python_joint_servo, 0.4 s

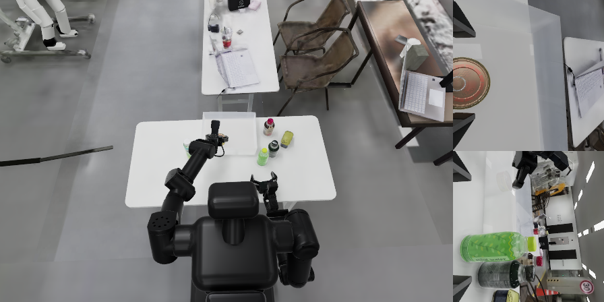R joints 26 -4 6 -97 -6 -14 5, 416 -181 89, 98 16 -11, 15 -99 -9, 107. L joints -50 2 -48 -38 50 31 20, 674 57 57, 69 -11 -71, -16 -99 0, 94. Camera -127 14 1394, 46 0 -89, -4 -100 -1
right.servo_j([0.447, -0.071, 0.098, -1.687, -0.112, -0.244, 0.087])
right.gripper.move(0.107)
left.servo_j([-0.881, 0.035, -0.834, -0.669, 0.879, 0.547, 0.354])
left.gripper.move(0.094)

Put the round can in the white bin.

left.servo_j([-0.871, 0.061, -0.830, -0.735, 0.896, 0.583, 0.383])
